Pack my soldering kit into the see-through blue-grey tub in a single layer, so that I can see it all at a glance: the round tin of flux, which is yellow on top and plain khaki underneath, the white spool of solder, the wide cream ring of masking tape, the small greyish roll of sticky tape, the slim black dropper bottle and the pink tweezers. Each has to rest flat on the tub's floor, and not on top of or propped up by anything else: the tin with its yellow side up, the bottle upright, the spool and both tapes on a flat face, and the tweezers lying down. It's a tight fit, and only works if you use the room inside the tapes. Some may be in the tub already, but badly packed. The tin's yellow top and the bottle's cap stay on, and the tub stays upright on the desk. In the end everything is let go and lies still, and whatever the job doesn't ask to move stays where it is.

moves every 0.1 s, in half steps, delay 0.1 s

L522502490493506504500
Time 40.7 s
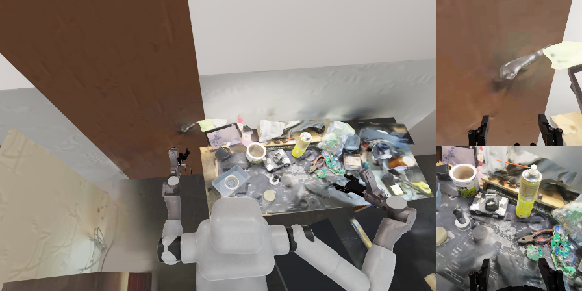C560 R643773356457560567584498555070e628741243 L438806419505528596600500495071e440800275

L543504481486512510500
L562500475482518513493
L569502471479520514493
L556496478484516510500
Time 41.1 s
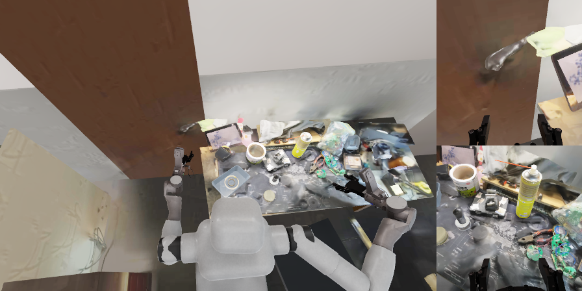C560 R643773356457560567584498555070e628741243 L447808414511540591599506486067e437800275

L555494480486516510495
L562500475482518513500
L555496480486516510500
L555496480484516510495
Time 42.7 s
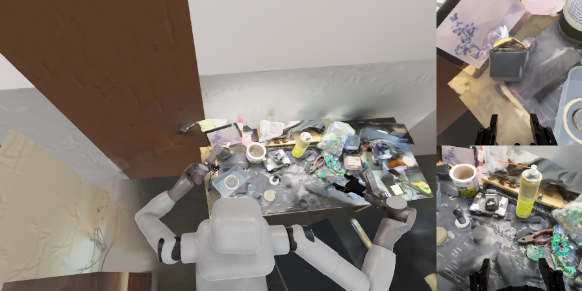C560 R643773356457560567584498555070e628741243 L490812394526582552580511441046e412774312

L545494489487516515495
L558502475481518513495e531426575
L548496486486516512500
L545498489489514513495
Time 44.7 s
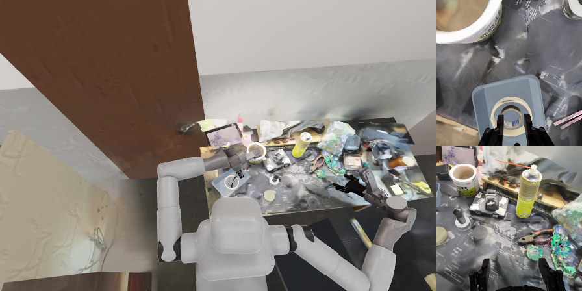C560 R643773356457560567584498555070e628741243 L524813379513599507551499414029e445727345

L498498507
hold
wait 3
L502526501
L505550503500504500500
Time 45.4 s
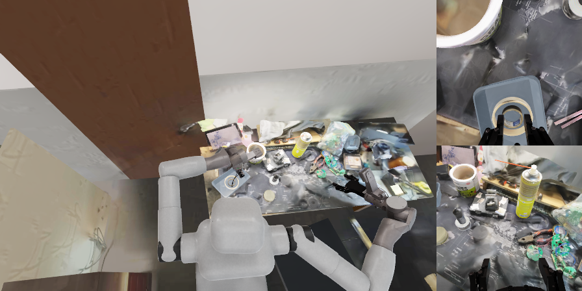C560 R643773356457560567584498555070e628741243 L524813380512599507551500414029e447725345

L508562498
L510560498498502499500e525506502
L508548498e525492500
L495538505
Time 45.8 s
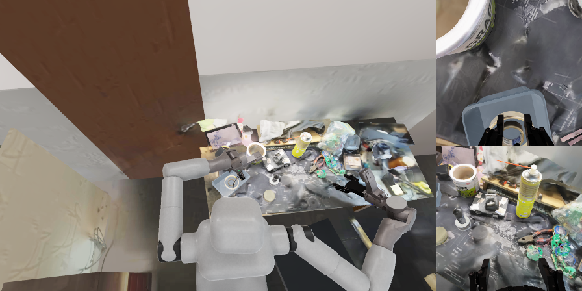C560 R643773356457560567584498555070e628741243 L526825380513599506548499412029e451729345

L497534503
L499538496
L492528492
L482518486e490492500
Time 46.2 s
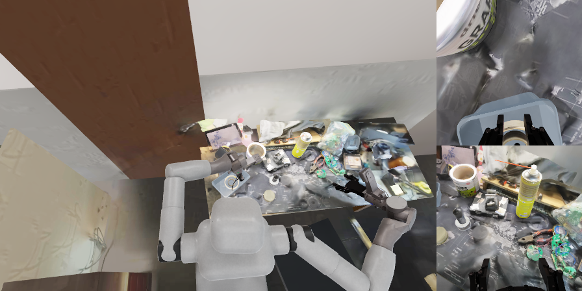C560 R643773356457560567584498555070e628741243 L525831380512599507548500413029e452730345

L473508484e479482499
L468502485
L469500485
L476500485
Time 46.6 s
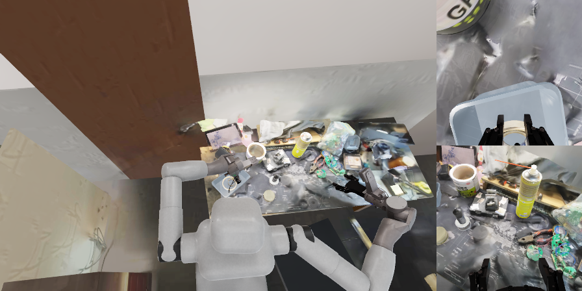C560 R643773356457560567584498555070e628741243 L521832377512599507549500413029e448729345

L481500488
L483500490
L485500491
L485502491e494484499
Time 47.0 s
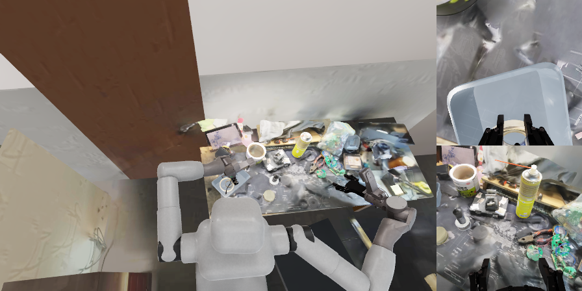C560 R643773356457560567584498555070e628741243 L516832375512599507548500413029e444727345

L485502491e496482499
L485500491
L490500494
L498500499
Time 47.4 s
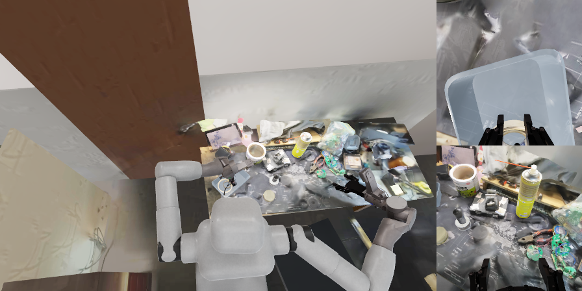C560 R643773356457560567584498555070e628741243 L514832374512599507548500413029e443725344

hold
hold
L502482500
L502464500
L500462500502504500500
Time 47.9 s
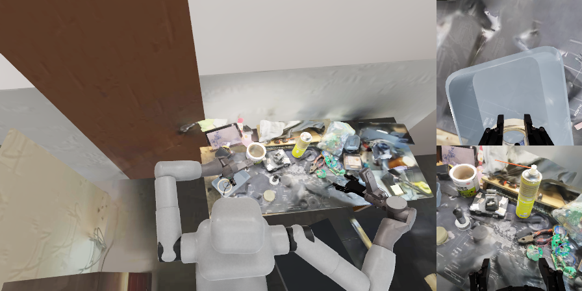C560 R643773356457560567584498555070e628741243 L514831374512599506549500413029e442724344

L498470499502508500500
L494482491500520502500
L494486491499532504500e510468498
L489492488499536506492e516462496
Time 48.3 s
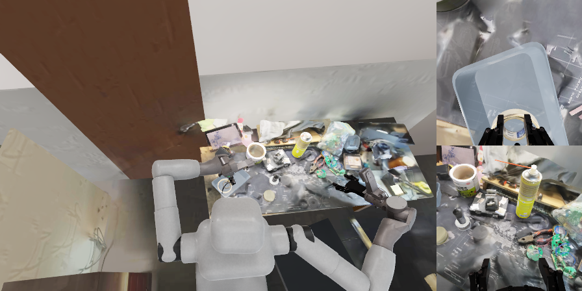C560 R643773356457560567584498555070e628741243 L513825373512599505539500408029e441719343

L485494491502536508492
L485496487499536506494
L486496487499538506500
L485498487499538506500
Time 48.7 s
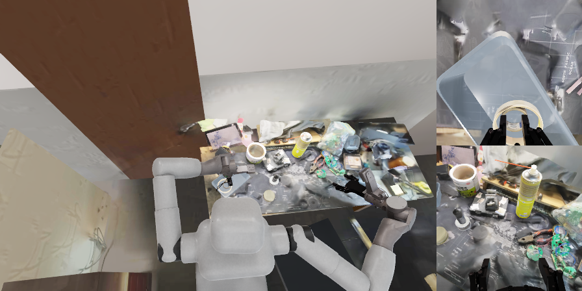C560 R643773356457560567584498555070e628741243 L511824371508600502509502400021e444712343

L485498487499536506500
L485498487501536506500e493494498
L485496487501536506500e487500499
L496498484496520501500
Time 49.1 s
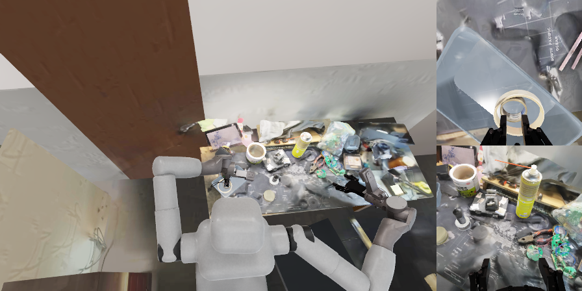C560 R643773356457560567584498555070e628741243 L507824369504600502482502402021e445708342

L497498488499518502500
L492498492501526504500
L491500490499524504500e488506501
L489500490499524504500e482512502
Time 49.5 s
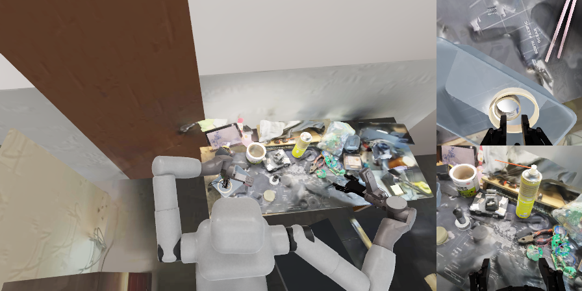C560 R643773356457560567584498555070e628741243 L505823367501600501466501406021e445707341

L494500485498526500500
L497498486498522500500
L495498495499508502500
Le494508501
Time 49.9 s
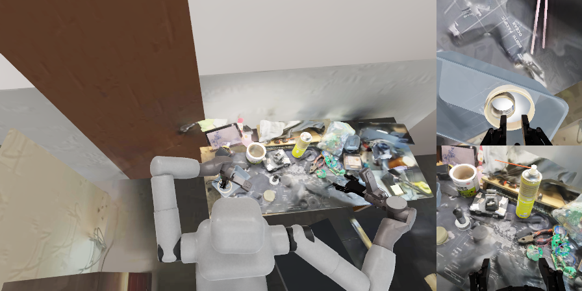C560 R643773356457560567584498555070e628741243 L504823365500600500455500411021e443707341

Le492510502
L503500497
hold
hold
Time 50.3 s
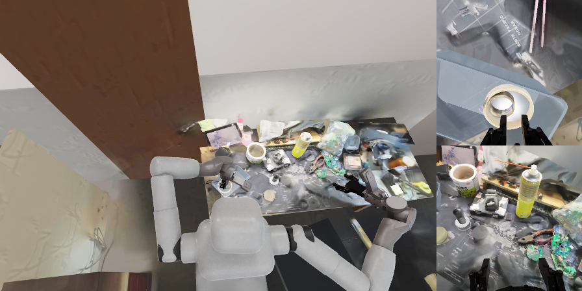C560 R643773356457560567584498555070e628741243 L504823365499600500454500411021e443709342

hold
L501516498
L500530498
L498528499
L500524498e487532505
L502520500e485534506
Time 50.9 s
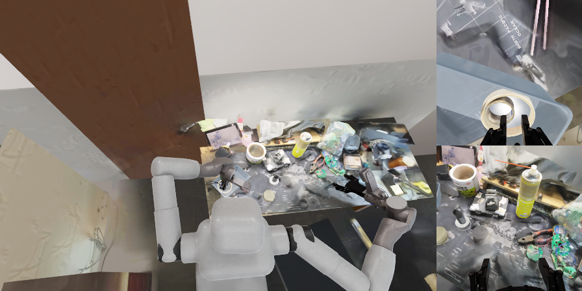C560 R643773356457560567584498555070e628741243 L504827365499600500454500411021e443712342

L503520495
L501512498
L500510500
L500512502
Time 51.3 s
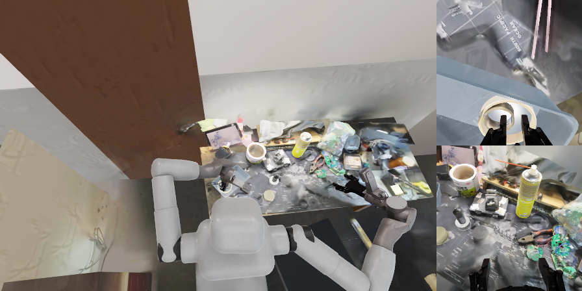C560 R643773356457560567584498555070e628741243 L504830365500600500454500411021e441716343

L500516502e490522502
L500516500e490526502
L501510496
hold
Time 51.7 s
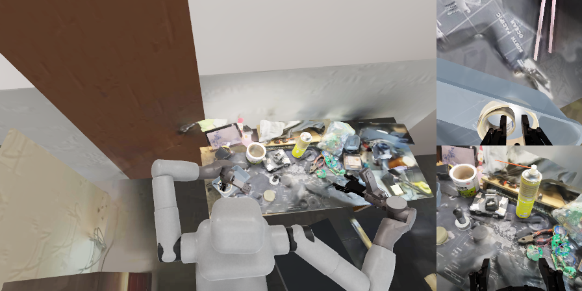C560 R643773356457560567584498555070e628741243 L504833365499600500454500411021e441720343

hold
hold
L500500502501500498494
L500500502502500500494
L501500498500500500490
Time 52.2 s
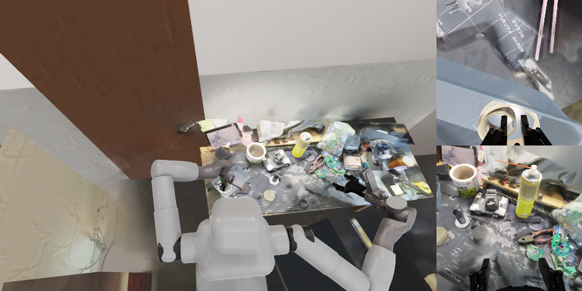C560 R643773356457560567584498555070e628741243 L504833366500600501455500411018e440720343

L503500495500502500491
L501500496500502500493
L501500498498502500495
L501500498500500500495
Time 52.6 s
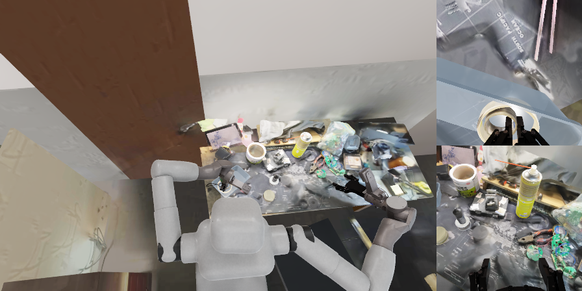C560 R643773356457560567584498555070e628741243 L504833365500600500454500411006e440720343

L500500500500500500495
L501500498500500500495
L501476498500500500504
L502452500
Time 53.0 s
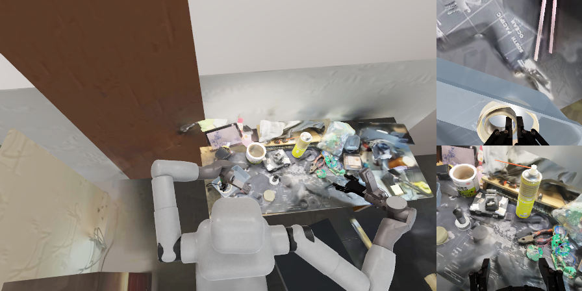C560 R643773356457560567584498555070e628741243 L504832365500600500455500411006e440719343

L523448511500506498500
L544458520500512498500
L558480527502514500500
L557496529502514500500e544524510
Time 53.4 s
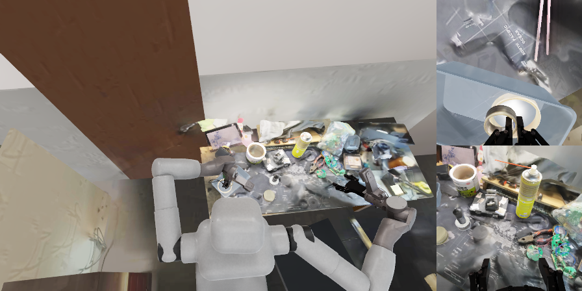C560 R643773356457560567584498555070e628741243 L509824367500600499450500413006e443716343

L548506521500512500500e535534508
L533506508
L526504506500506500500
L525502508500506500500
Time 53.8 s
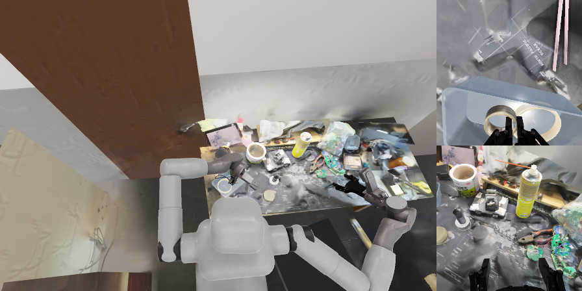C560 R643773356457560567584498555070e628741243 L517825371500600500445500417006e450720344

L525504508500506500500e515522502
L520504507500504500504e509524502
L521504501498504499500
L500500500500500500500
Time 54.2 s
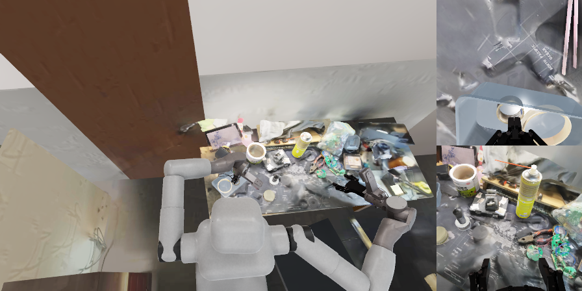C560 R643773356457560567584498555070e628741243 L521825373500600500442500419000e453722345

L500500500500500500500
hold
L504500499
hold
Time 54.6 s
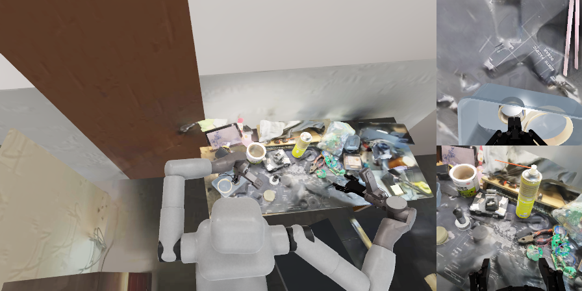C560 R643773356457560567584498555070e628741243 L522825373500600500442500419000e453723345

hold
L494504493497486497520
L486506487496472493520
L482510486496468491515
L486512483494470491500
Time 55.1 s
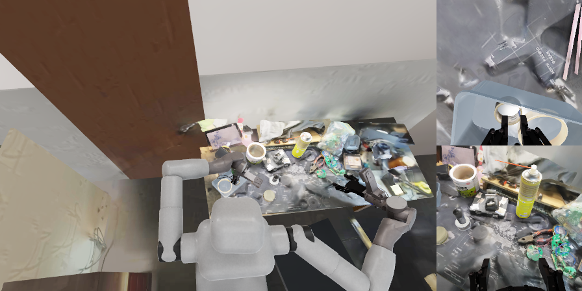C560 R643773356457560567584498555070e628741243 L520826372504600499455501411020e449725345

L493518487497484495500e471536499
L499520494e487534499
L504520491
L501512496
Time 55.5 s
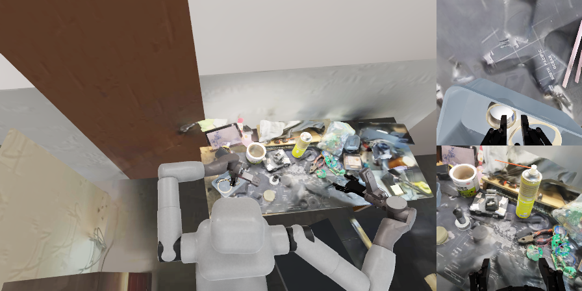C560 R643773356457560567584498555070e628741243 L519829370506600498461500408020e445730345

L500510500
L500512502
L500510502
L502512500
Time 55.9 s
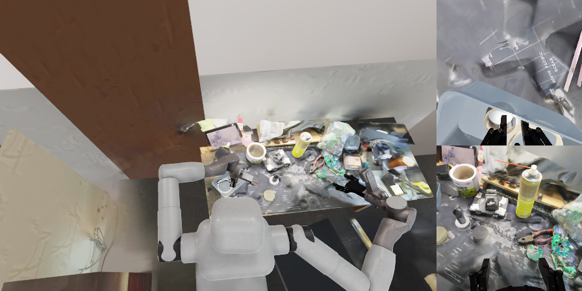C560 R643773356457560567584498555070e628741243 L519832370506600497462500408020e445732345

L502514500
L500510498e498518499
L498504500e496514499
hold
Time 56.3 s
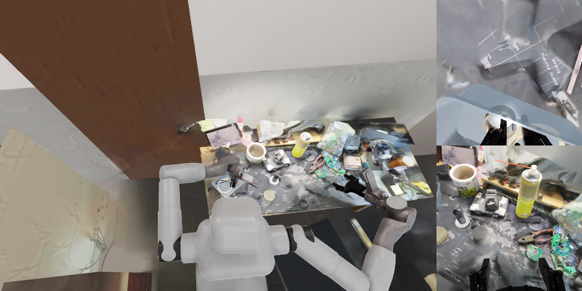C560 R643773356457560567584498555070e628741243 L519833370506600498461500408020e445734344

hold
hold
L500500500500498500494
L500500500500498500494
L500500500500500500490
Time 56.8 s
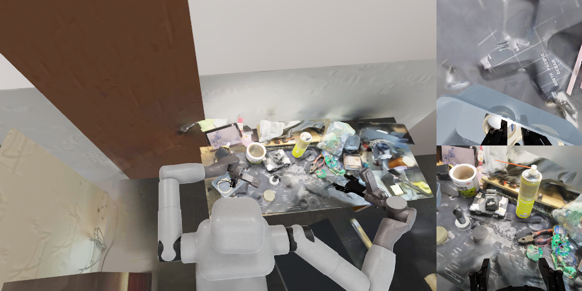C560 R643773356457560567584498555070e628741243 L519833370506600497462500408015e445735344

L500500500500500500492
L500500500500500500493
L500500500500500500495
L500500500500500500495
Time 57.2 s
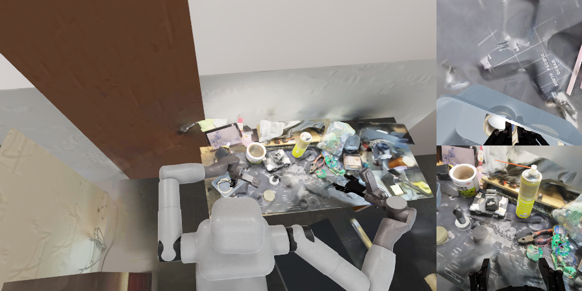C560 R643773356457560567584498555070e628741243 L519833370506600497462500408007e445734344

L500500500500500500495
L505488503500504500504
L507476504500508500500
L517480510500516500500
L519492512500520500500
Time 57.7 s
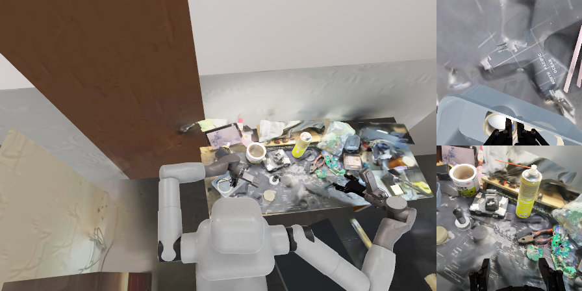C560 R643773356457560567584498555070e628741243 L520831370506600496458499409007e446733345

L517500510502520500500
L513502509502516500500
L512500507500514502500
L512500507500514502500
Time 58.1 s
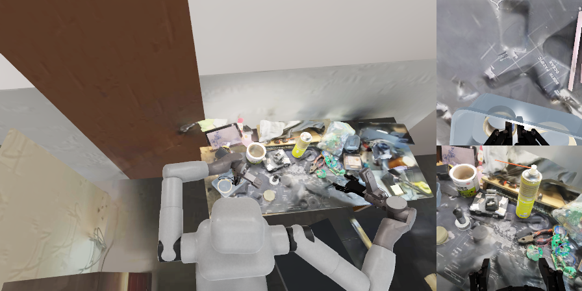C560 R643773356457560567584498555070e628741243 L523831372506600496447500416007e450732345

L513500509502514500500e515508501
L510500508500512500500e510510500
L508500500
L506500501
